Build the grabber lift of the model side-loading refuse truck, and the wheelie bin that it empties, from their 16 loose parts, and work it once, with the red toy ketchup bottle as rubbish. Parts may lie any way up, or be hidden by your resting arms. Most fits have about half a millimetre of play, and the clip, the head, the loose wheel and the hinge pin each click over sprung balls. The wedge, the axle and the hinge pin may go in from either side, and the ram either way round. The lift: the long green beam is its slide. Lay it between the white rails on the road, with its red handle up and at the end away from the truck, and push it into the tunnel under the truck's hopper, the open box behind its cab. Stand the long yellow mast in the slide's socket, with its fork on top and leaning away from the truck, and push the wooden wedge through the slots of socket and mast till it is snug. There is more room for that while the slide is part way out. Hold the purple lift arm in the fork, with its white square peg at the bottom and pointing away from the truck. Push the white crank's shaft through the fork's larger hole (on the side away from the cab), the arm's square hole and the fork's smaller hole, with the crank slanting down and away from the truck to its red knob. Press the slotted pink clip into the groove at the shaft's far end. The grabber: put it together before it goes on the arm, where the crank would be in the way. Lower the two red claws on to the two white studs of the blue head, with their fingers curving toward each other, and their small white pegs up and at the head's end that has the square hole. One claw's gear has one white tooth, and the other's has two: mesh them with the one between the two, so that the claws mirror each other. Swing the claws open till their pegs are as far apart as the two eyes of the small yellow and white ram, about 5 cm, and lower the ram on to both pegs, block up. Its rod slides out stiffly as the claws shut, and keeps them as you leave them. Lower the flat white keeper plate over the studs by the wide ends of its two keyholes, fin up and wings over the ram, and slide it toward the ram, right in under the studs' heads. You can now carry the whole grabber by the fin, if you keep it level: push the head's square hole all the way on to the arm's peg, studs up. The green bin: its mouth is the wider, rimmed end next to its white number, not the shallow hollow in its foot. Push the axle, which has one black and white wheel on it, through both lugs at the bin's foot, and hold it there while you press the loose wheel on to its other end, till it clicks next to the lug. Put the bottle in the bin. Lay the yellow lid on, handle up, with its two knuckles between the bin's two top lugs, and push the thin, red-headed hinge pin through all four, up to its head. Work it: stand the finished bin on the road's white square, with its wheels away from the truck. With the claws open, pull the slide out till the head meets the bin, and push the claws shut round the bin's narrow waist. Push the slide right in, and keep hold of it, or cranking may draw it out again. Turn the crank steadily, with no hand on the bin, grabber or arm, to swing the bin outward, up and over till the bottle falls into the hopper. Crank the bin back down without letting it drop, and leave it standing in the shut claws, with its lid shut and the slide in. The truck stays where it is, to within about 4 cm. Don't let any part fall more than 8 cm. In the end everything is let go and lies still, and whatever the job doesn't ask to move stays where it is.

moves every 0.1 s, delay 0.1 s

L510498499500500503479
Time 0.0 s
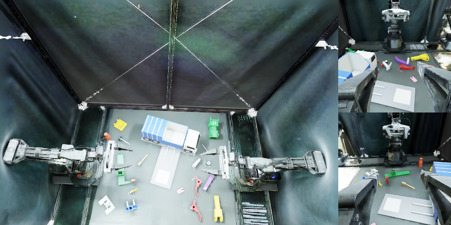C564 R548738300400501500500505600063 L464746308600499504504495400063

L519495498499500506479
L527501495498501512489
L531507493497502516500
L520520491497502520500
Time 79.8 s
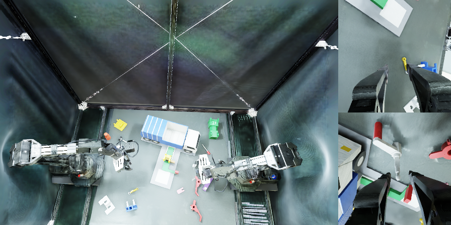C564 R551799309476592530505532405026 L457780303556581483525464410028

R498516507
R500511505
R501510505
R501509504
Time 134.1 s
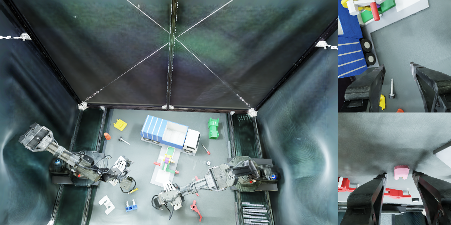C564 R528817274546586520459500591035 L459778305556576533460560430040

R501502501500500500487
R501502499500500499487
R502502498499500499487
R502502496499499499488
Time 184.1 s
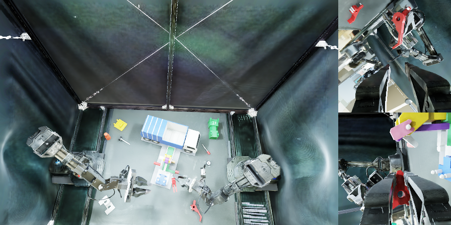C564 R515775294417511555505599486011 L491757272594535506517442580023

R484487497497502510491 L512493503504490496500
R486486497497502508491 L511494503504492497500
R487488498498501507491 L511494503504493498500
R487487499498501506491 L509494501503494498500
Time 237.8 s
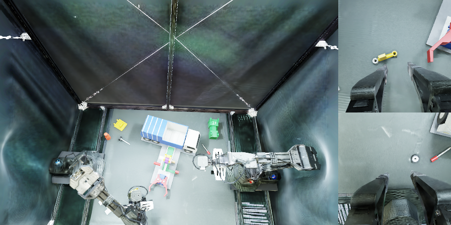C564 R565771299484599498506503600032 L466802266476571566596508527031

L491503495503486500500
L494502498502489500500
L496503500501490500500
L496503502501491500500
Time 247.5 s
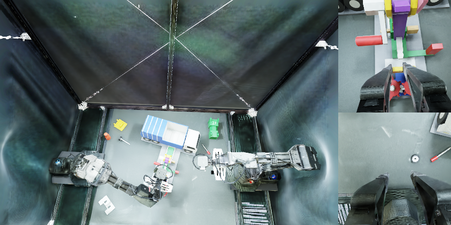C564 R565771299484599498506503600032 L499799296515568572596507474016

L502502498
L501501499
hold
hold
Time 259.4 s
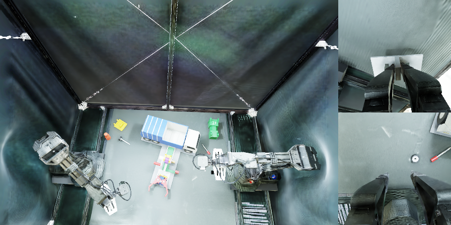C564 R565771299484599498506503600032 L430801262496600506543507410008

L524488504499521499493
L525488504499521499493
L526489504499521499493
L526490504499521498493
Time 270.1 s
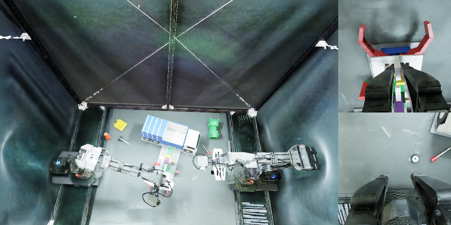C564 R565771299484599498506503600032 L501802287505600499405505531008

L502498508
L502499508
L502499508
L502498508
L502498507
L502498506
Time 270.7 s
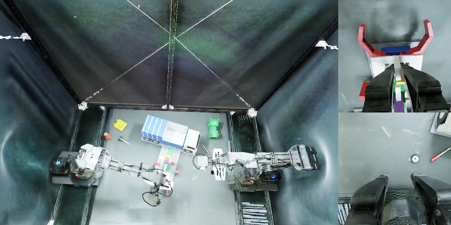C564 R565771299484599498506503600032 L501802288505600499405505531008

L501499503
L501499501
hold
hold
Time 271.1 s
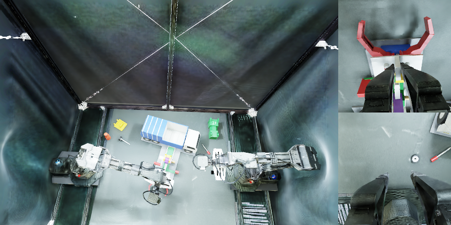C564 R565771299484599498506503600032 L501802289505600499405505530008

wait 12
L499494495
L497489491
L499480494
L502472497499500498493
L503475499
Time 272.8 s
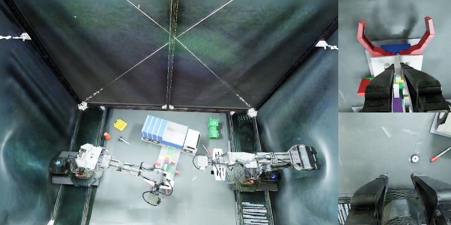C564 R565771299484599498506503600032 L501799288504600499405504530008

L502484499
L501491500
L501493500
L502492500
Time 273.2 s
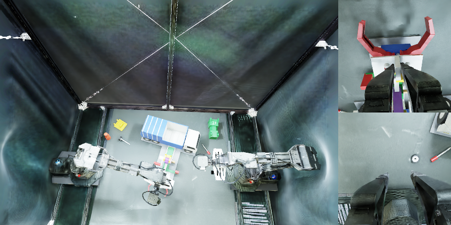C564 R565771299484599498506503600032 L501796288504600499405504530008

L501492500
L502494500
L501497500
hold
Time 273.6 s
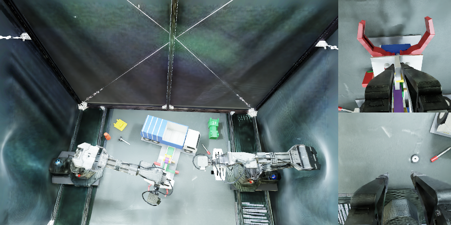C564 R565771299484599498506503600032 L501795288506600498405506530008

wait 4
L501500503501501500493
L501499505503501500493
L502499508503501500493
L502500508
L502501506
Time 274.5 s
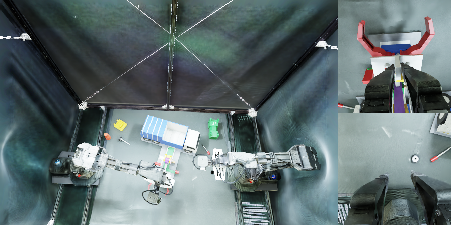C564 R565771299484599498506503600032 L502794290506600500405506531008

L501501504
L500502502
L500502503
L501502503
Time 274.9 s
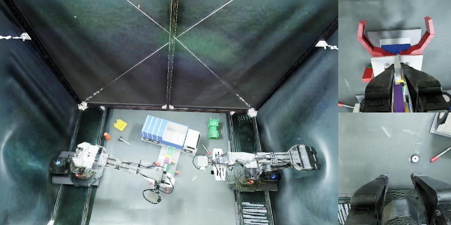C564 R565771299484599498506503600032 L502793291506600500405506531008

L500502502
L500502501
L500503501
L500503501
L500503501
L500503501
L500503500
L499502500
L500502500
L500502500
L500502500
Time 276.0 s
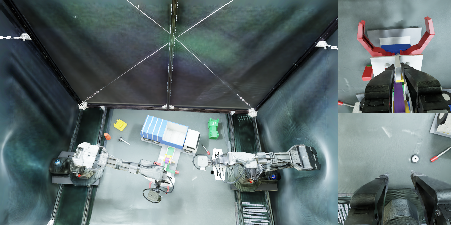C564 R565771299484599498506503600032 L502794291506600501405506531008

L500502500
L499503500
L499503500
L499502500
L499502501
L499501501
L499501503
L500501503
L500501504
L500501504
L500501503
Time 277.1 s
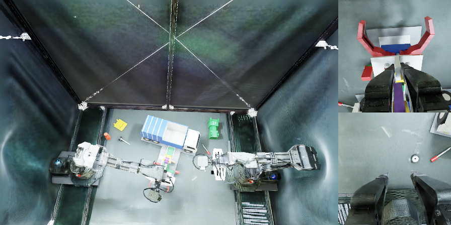C564 R565771299484599498506503600032 L502794292506600501405505531008

L501500504
L501501506
L502501507
L502500507
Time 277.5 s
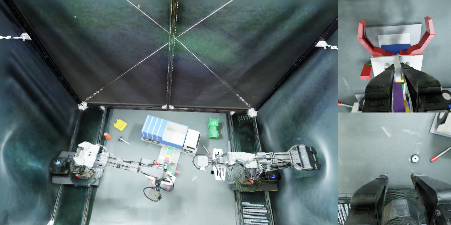C564 R565771299484599498506503600032 L503794294506600501405505531008

L501500504
hold
hold
hold
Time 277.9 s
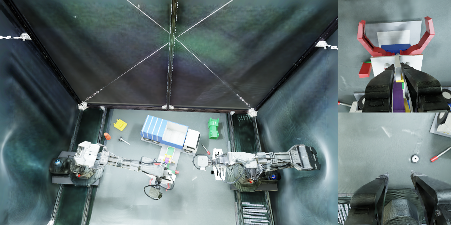C564 R565771299484599498506503600032 L503794295506600501405505531008

L502499505
L503499509
L505500512
L505500513501499499493
L505500513
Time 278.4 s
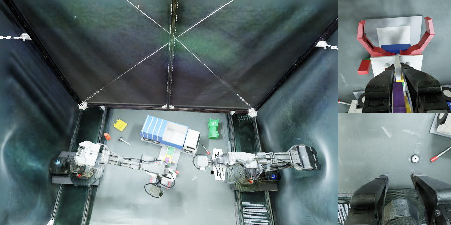C564 R565771299484599498506503600032 L504794299506600501405505531008

L505500512
L505500512
L504500513
L503500511
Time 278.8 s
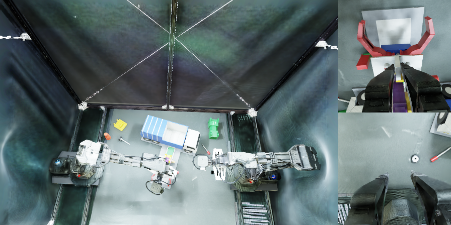C564 R565771299484599498506503600032 L505794301506600501405505532008

L504499513
L504500513
L504500513
L503500513
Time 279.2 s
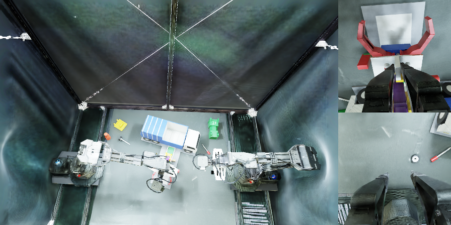C564 R565771299484599498506503600032 L506794304506600501405506531008

L503499514
L503500514
L503500512
L502500509
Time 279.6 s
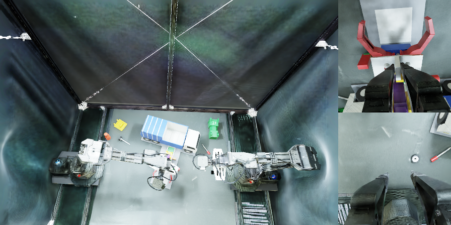C564 R565771299484599498506503600032 L507794306506600501405506531008

L501500507
L501500505
L501500505
L501500505
L500500505
L500500504
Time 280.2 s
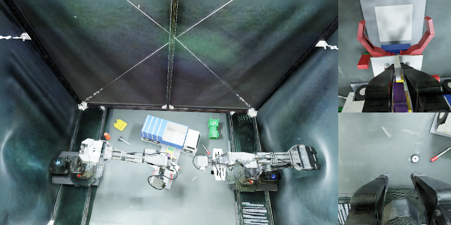C564 R565771299484599498506503600032 L507794307506600501405506531008

hold
hold
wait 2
L502500506
L504500513501500500493
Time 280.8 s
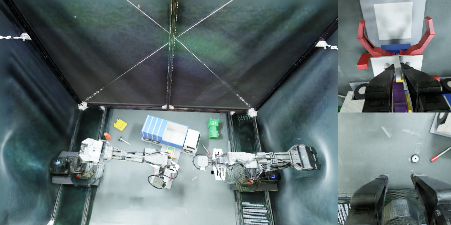C564 R565771299484599498506503600032 L507794308506600501405506531008

L504500519
L505500521
L503500514
L502499510501501501493
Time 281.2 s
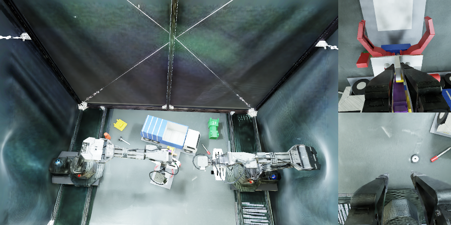C564 R565771299484599498506503600032 L509794315507600502405506530008

L502500508
L503500509
L502499508
L501500508
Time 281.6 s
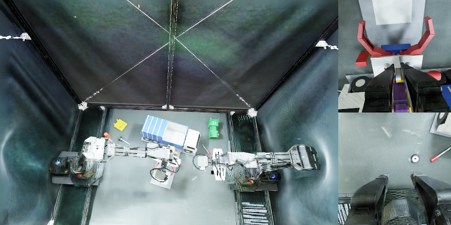C564 R565771299484599498506503600032 L510794317506600503405505532008

L502499507
L502499508
L502499509
L501499506
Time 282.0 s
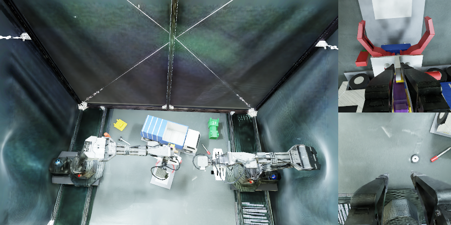C564 R565771299484599498506503600032 L511794320506600503405504532008

L500499502
hold
hold
L500500500
L500499499
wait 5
R500500500500500500531 L500500499501500500514
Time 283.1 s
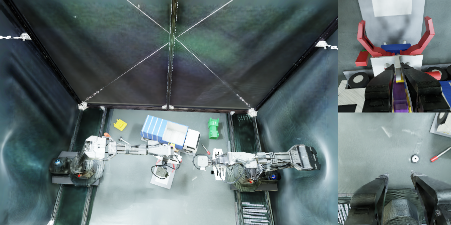C564 R565771299484599498506503600032 L511794320506600503405504532008

R500500500500500500531 L500500499501500500510
R500500500500500500518 L500500499500500500507
L500500496
L500500497
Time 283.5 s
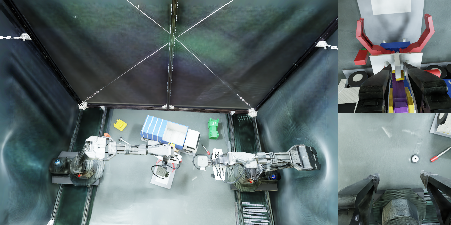C564 R565771299484599498506503600063 L511794321506600504405504532018

L500500497
L499500497
R501491501500499500500 L499493497
R501483502501497499500 L500486497
R502472509503490498500 L500474497
R503465515505484497500 L501464497
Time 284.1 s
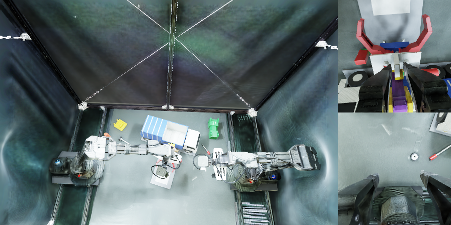C564 R566767300487599499500501600063 L511792321504600504405503531018

R504471522505485496500 L490461493499496498500
R505478525504486496500 L478463488498491497500
R505485525504488496500 L473468487498489497500
R506490525504489497500 L466480486498488498500
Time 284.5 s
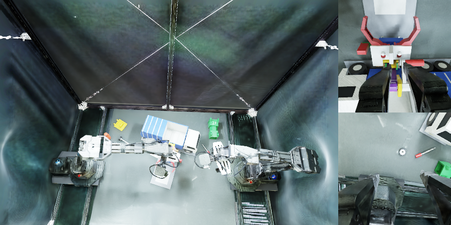C564 R568760307492600501481497598063 L506780319507600503403506522018

R506494525504488497500 L461488485498487499500
R505496527504488497500 L459493485498487499500
R506499528503488496500 L458496484498487499500
R506502527503488496500 L458498485498487498500
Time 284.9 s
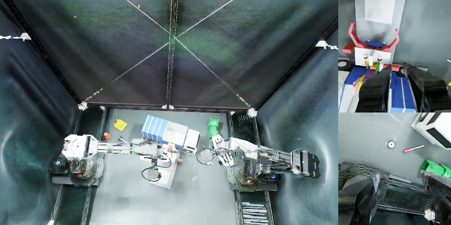C564 R571759317497600505462495592063 L490777314508600502400508501018

R506503526504488497500 L458501485498487499500
R506505526504488497500 L458502485498487499500
R506508526504488496500 L458504485498486499500
R507511526503488496500 L458505486498486499500
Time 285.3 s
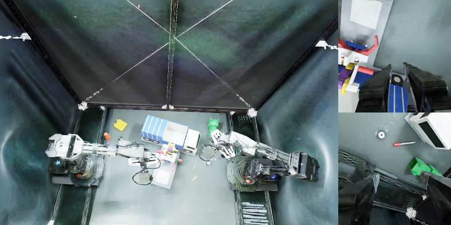C564 R573760325498600508449492586063 L477776310510600501402510485018

R509514524503488495500 L458506487499488499500
R509515523503488495500 L458508486499490500500
R508516523503488495500 L458509486499490500500
R510520526504485494500 L472508491499494501500
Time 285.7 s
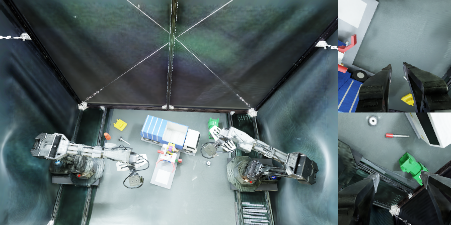C564 R576764333501599512435491576063 L463777306512599501406511469018

R511524529505483494500 L486506495
R511527530505482494500 L494506499
R511530530505482493500 L496506500
R511532528505481493500 L497505500
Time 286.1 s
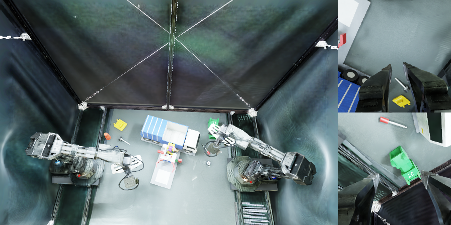C564 R579774345504598520417492555063 L460777305512599501406511468018

R510533526505481493500 L497505500
R509535524505481493500 L498504500
R509536522505481493500 L499504499
R508537518505482494500 L500503500
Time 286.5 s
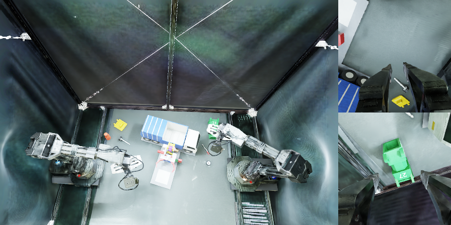C564 R582784353505596526407495535063 L460778305511599501406511468018

R508535514505483494500 L500502500
R507527509503487495500
R506523505502491496500
R505521504501494497500
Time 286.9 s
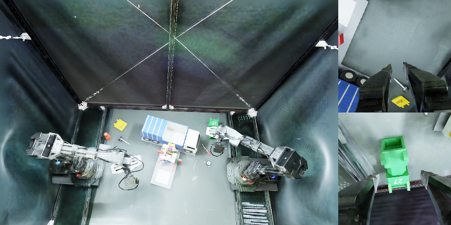C564 R583794357504595532402498519063 L460779305511599501406510468018

R505519503501496498500
R505516502500496498500
R506514500500497497500
R506513500500498497500
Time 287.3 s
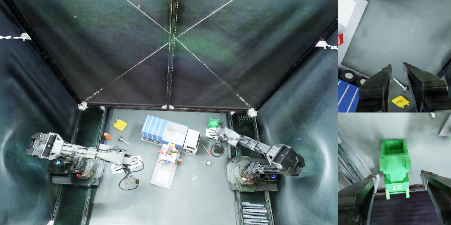C564 R584799358504594533401499514063 L460779305511599501406510468018

R505512500500498498500
R505511500500498498500
R506511499
R505508499
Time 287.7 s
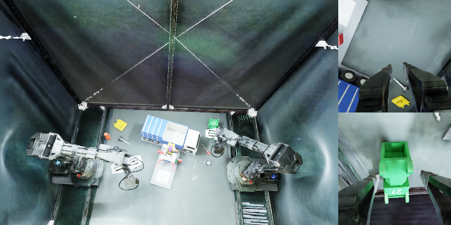C564 R584802359504594534401500511063 L460779305511599501406510468018

R505506498
R506504498
R506504498
R506504498
R505503497
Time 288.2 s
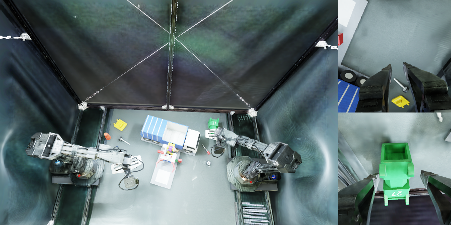C564 R584803359504594534401500511063 L460779305511599501406510468018

R504502498
R502501499
hold
hold
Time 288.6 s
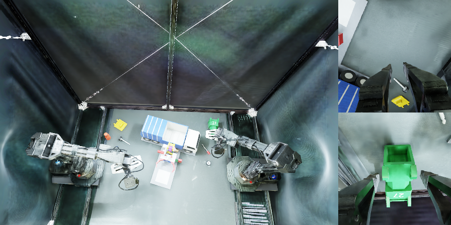C564 R585803359505594534401501511063 L459779305510599501406510468018

hold
R500503501
R500506502501501499500
R501512504
R501516505
R500516505
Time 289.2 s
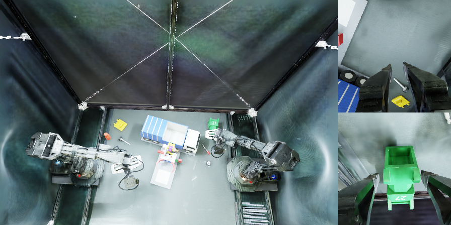C564 R585807360506594534401502512063 L459779305510599501406510468018

R500510504
R500508503
R500508503
R500508503
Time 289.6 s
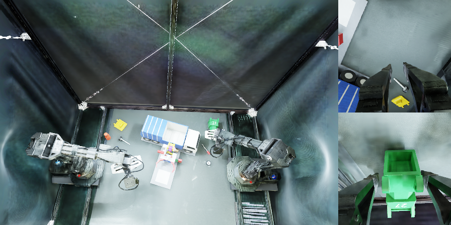C564 R585810361506594534401502512063 L459779305510599501406510468018

R500508503
R500508503
R500508503
R500506502
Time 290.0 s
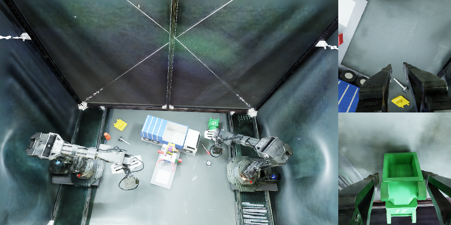C564 R586813362506594534401502512063 L459779305510599501406510468018

R500503500
hold
hold
hold
